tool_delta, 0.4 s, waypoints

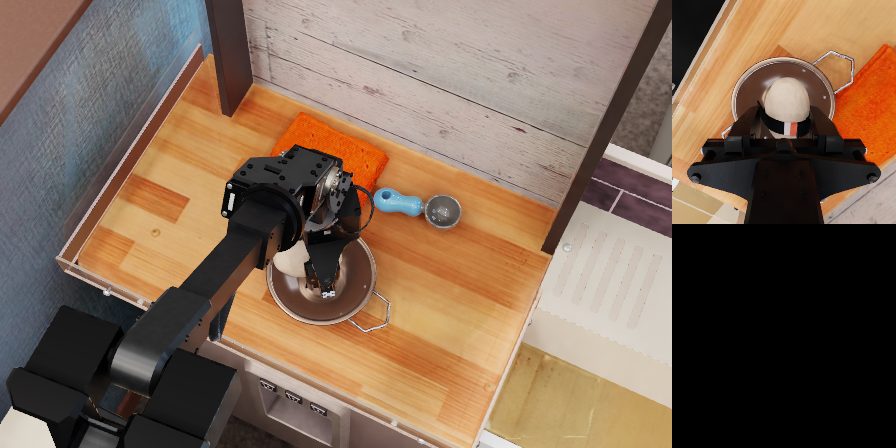R -17 793 341, 0 100 0, -19 0 98, 41. Camera 861, 0 91 42, 100 0 0

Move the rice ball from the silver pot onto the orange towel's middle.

R488562498499500539459
